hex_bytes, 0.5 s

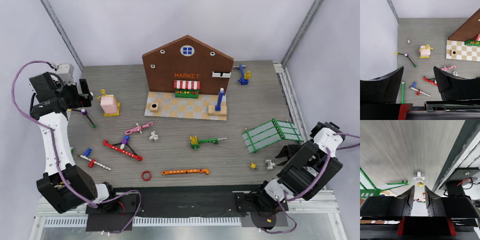R 399 897 318, -19 98 1, -3 0 -100, 27. L -410 709 518, 0 57 82, 100 -2 1, 86. Camera 966, -2 87 50, 100 2 0

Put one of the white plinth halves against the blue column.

88D7FB87681A85C80EB0C800800800800800800000
